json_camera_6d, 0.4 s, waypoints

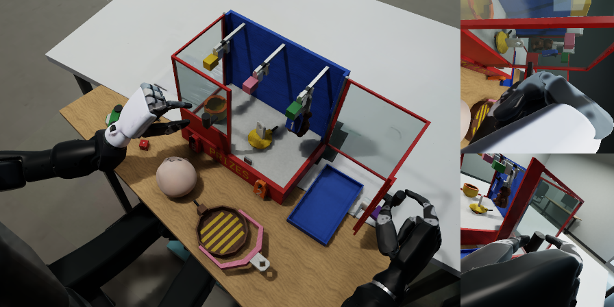R 303 77 694, -20 -83 52, 85 -41 -33, 22, tips -22 106 164, -24 150 180, -27 98 112, -47 103 114, -63 103 107. L -91 -78 796, 97 21 6, 17 -51 -84, 46, tips 48 103 159, 50 172 163, 42 111 102, 62 113 95, 78 117 89. Camera 821, 0 -54 -84
{"right": {"position": [0.303, 0.077, 0.694], "rotation": [-0.486, -0.381, -0.787, 0.851, -0.411, -0.327], "gripper": 0.022, "thumb": [-0.022, 0.106, 0.164], "index": [-0.024, 0.150, 0.180], "middle": [-0.027, 0.098, 0.112], "ring": [-0.047, 0.103, 0.114], "little": [-0.063, 0.103, 0.107]}, "left": {"position": [-0.091, -0.078, 0.796], "rotation": [0.148, -0.832, 0.535, 0.167, -0.512, -0.843], "gripper": 0.046, "thumb": [0.048, 0.103, 0.159], "index": [0.050, 0.172, 0.163], "middle": [0.042, 0.111, 0.102], "ring": [0.062, 0.113, 0.095], "little": [0.078, 0.117, 0.089]}}

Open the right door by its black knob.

{"right": {"position": [0.318, 0.070, 0.697], "rotation": [-0.487, -0.378, -0.787, 0.852, -0.402, -0.335], "gripper": 0.006, "thumb": [-0.022, 0.106, 0.164], "index": [-0.024, 0.149, 0.180], "middle": [-0.027, 0.098, 0.112], "ring": [-0.047, 0.103, 0.114], "little": [-0.063, 0.103, 0.107]}, "left": {"position": [-0.091, -0.078, 0.797], "rotation": [0.147, -0.832, 0.534, 0.169, -0.511, -0.843], "gripper": 0.053, "thumb": [0.048, 0.104, 0.159], "index": [0.050, 0.172, 0.163], "middle": [0.042, 0.111, 0.102], "ring": [0.062, 0.113, 0.095], "little": [0.078, 0.117, 0.089]}}
